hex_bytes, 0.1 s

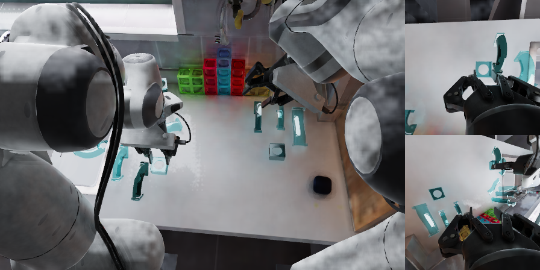R 100 717 568, -57 82 6, -79 -56 26, 64. L -181 856 457, -1 97 -26, -99 3 12, 47. Camera 1117, -5 84 53, 100 6 0

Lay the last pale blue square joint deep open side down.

8008008008008008004448068017FF7FD8077FEE7F
